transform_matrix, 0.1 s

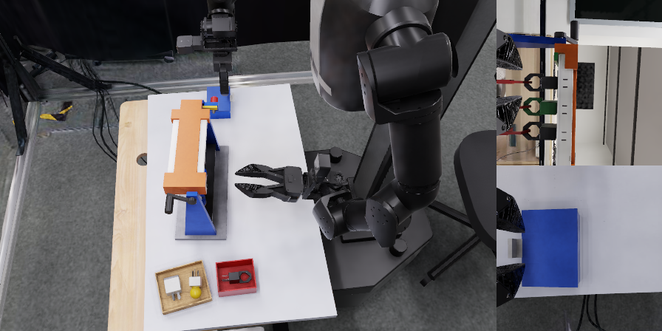R 289 -270 87, 0 0 -100, -7 -100 0, 34. L 278 131 187, 98 -10 19, -10 -99 1, 28. Camera 312 724 1192, -5 -53 -85, -99 10 0
right matrix: 0.998 -0.066 -0.004 0.289 -0.066 -0.998 -0.003 -0.270 -0.004 0.003 -1.000 0.087; gripper: 0.034
left matrix: -0.188 -0.102 0.977 0.278 0.031 -0.995 -0.098 0.131 0.982 0.012 0.190 0.187; gripper: 0.028

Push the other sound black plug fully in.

right matrix: 0.998 -0.066 -0.004 0.289 -0.066 -0.998 -0.003 -0.269 -0.004 0.003 -1.000 0.087; gripper: 0.035
left matrix: -0.168 -0.101 0.981 0.274 0.014 -0.995 -0.100 0.133 0.986 -0.003 0.169 0.179
